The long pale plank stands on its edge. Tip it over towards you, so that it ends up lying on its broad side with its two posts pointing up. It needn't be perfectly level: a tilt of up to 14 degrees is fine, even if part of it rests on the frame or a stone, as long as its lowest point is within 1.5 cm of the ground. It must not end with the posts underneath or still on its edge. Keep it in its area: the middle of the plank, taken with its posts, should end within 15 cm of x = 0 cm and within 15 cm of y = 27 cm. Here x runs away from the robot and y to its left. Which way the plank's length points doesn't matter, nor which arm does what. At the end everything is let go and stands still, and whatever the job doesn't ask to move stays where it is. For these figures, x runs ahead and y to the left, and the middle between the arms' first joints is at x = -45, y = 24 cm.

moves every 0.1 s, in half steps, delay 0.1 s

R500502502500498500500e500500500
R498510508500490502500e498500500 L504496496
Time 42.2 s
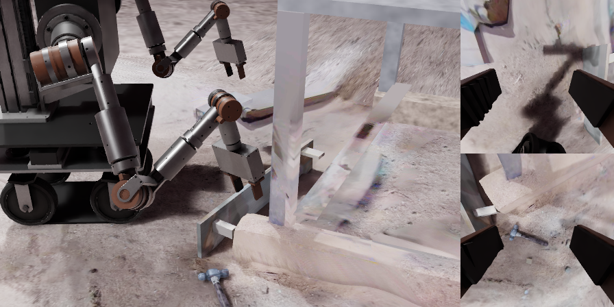C529 R516719585527596501564482425072e447694546 L507721805525597499562483423072e438700775

R497516514498482504500e502500504 L504496496
R497522522498476506500e502502506 L502496496
R495528528498468508500e504500508 L502496496
R495534534498462508500e504502508
R493538538500456510500e504502510
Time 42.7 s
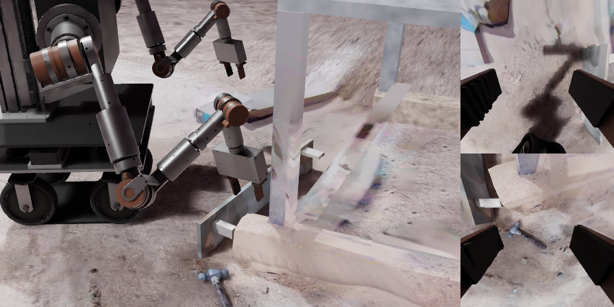C529 R516724590521598504580485442072e448693547 L507721805525597499562483423072e438700775

R488542540500452510500e506502510
R488546544500450510500e506500510
R484548545502446510500e508500512
R482548545502444508500e506500512
R478552543502444508500e507500514
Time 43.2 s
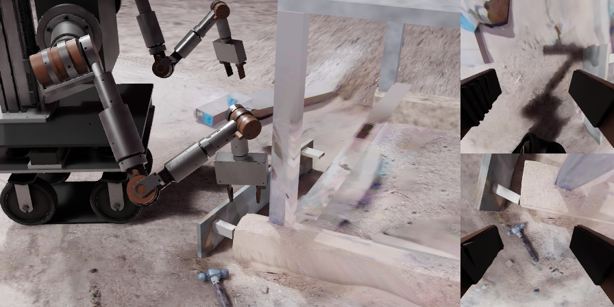C529 R513736601508599512599494487072e450693550 L507721805525597499562483423072e438700775

R476552541504444508500e507500514
R474550539504446508500e508498512
R475550537504446508500e510498512
R475548533506448506500e508498512
R473544527506452504500e506500510
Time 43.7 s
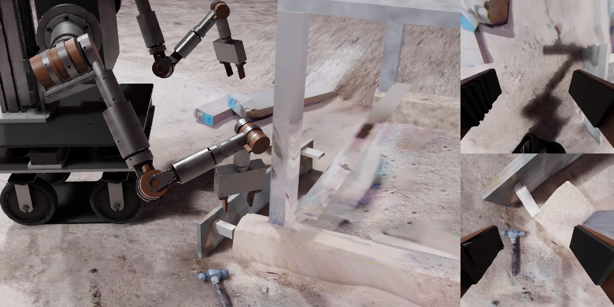C529 R507749612493599516592501540072e453693554 L507721805525597499562483423072e438700775

R473542523506456504500e506500510
R475540521506460504500e508498510
R477536515504464504500e508498508
R482530511504470502500e506498508
R484524509504476502500e504500506
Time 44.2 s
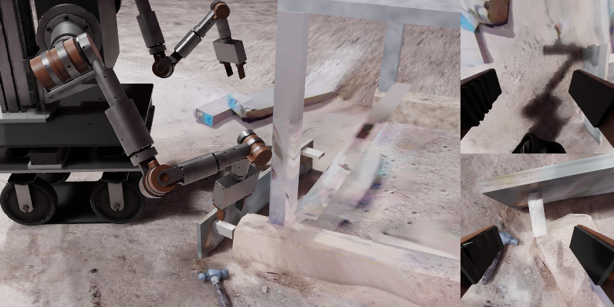C529 R501760618482597516567500574072e455693557 L507721805525597499562483423072e438700775

R488518506502484502500e502500504
R494510504502490500500e502500502
R494506502e500500500
R496504500
hold
